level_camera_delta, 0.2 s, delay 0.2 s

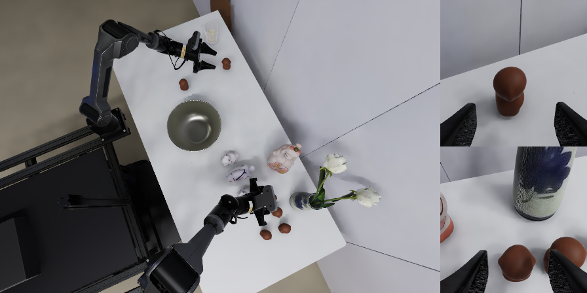R 183 857 10, 75 65 13, 17 0 -98, 48. L -29 890 603, 93 35 -8, -9 -1 -100, 61. Camera 953, 0 97 23, 100 0 0

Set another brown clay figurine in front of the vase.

R500500500500500500499 L523503501498491500499
